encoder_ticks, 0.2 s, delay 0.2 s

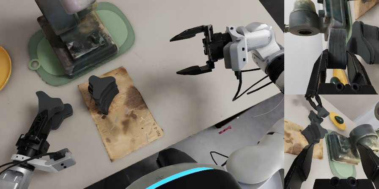R joints -47 -76 69 24 72 -63 68, 279 -145 204, 20 97 -16, 75 -5 65, 69. L joints 9 61 -4 1 39 -34 3, 300 188 90, 80 -55 -23, -19 13 -97, 28. Camera 75 24 681, 30 -12 -95, -38 -92 0
1508,1183,2837,2324,2866,1334,2819,69,2148,2746,2003,2060,2489,1661,2085,28

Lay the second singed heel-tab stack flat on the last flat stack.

1508,1183,2837,2324,2866,1334,2819,70,2130,2729,1977,2090,2518,1647,2104,41
